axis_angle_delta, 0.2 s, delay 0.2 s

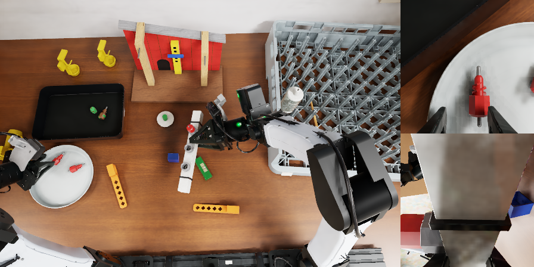R 316 31 105, -14 94 -30, -1 -30 -95, 24. L 296 466 34, 51 -40 -76, -64 -77 -3, 34. Camera 70 27 792, 36 -1 -93, -4 -100 0

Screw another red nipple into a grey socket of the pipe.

right position: 0.0 0.0 0.0; gripper: 1.2
left position: 0.2 -1.4 -1.5; rotation: -0.51 0.81 -0.30 2.2; gripper: 3.4
